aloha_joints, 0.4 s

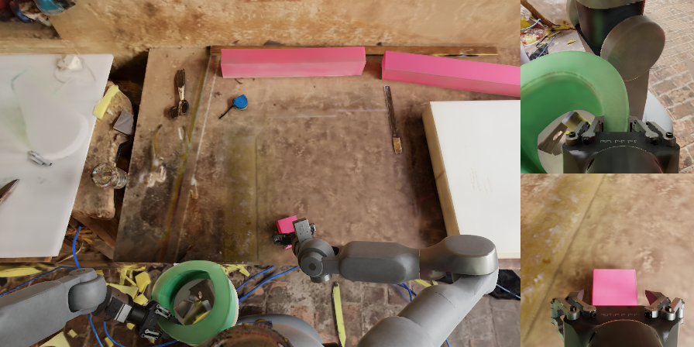R joints -8 39 -74 120 102 -9 59, 406 -124 21, 53 13 -84, 22 -97 -1, 94. L joints 83 26 6 -129 -23 -26 37, 110 221 134, -31 -60 -74, -88 47 -2, 32. Camera 62 -24 1277, 40 -1 -92, -7 -100 -2
[1.451, 0.453, 0.107, -2.248, -0.395, -0.456, 0.645, 0.31, -0.136, 0.679, -1.294, 2.095, 1.772, -0.157, 1.023, 0.93]

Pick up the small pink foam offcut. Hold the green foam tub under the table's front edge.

[1.395, 0.570, 0.058, -2.215, -0.577, -0.532, 0.729, 0.00, -0.099, 0.603, -1.278, 2.225, 1.810, -0.182, 1.082, 0.93]
